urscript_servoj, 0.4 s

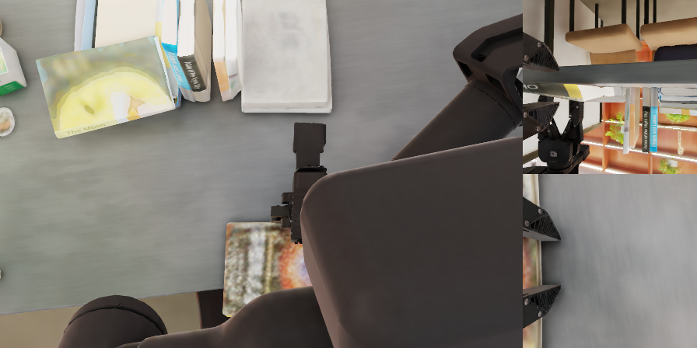R joints -67 -16 124 -129 -144 -45 -73, 152 13 9, 1 -1 -100, -16 -99 0, 54. L joints 53 18 -35 -74 99 -23 -77, 2 122 5, 96 -28 0, 1 0 100, 37. Camera 97 94 893, 16 -2 -99, -12 -99 0
servoj([-1.1773, -0.2781, 2.1689, -2.2443, -2.5187, -0.7923, -1.2750]) # right
rq_move(128) # right
servoj([0.9246, 0.3115, -0.6027, -1.2895, 1.7333, -0.4056, -1.3515]) # left
rq_move(167) # left

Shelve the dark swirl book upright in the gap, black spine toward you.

servoj([-1.2833, -0.3956, 2.0837, -2.2809, -2.6121, -0.6474, -1.2758]) # right
rq_move(126) # right
servoj([0.9134, 0.3189, -0.6077, -1.3344, 1.7180, -0.4130, -1.3009]) # left
rq_move(235) # left
